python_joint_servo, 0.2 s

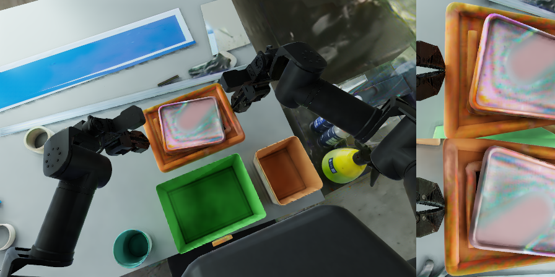R joints -36 -36 47 -85 19 27 74, 466 -171 153, -1 33 -94, 100 4 1, 1. L joints -27 34 -39 -93 -22 33 -73, 450 142 151, 3 -41 -91, -100 -6 -1, 2. Camera 167 31 986, 26 -9 -96, -33 -94 0
right.servo_j([-0.621, -0.621, 0.816, -1.492, 0.336, 0.472, 1.287])
right.gripper.move(0.001)
left.servo_j([-0.477, 0.590, -0.678, -1.616, -0.379, 0.582, -1.278])
left.gripper.move(0.002)

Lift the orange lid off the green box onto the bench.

right.servo_j([-0.610, -0.602, 0.820, -1.466, 0.328, 0.445, 1.268])
left.servo_j([-0.471, 0.572, -0.685, -1.589, -0.373, 0.556, -1.261])
left.gripper.move(0.001)
